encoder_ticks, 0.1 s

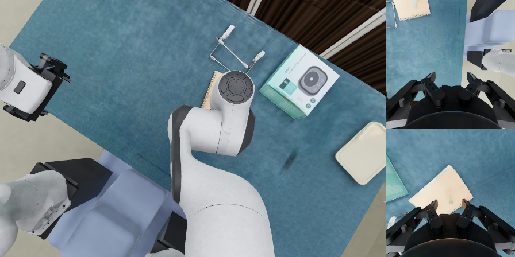R joints -3 22 17 -125 -13 146 94, 546 -110 84, 1 -1 -100, -90 43 -1, 66. L joints -1 -40 0 -153 -1 112 44, 328 245 312, -2 -1 -100, -100 -1 2, 85. Camera 399 -99 890, 6 4 -100, 53 -85 0
2019,2300,2239,629,1903,3707,3120,66,2039,1587,2052,306,2042,3319,2551,85

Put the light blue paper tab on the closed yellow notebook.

2004,2210,2271,576,1960,3671,3090,85,2039,1587,2052,306,2042,3319,2551,85
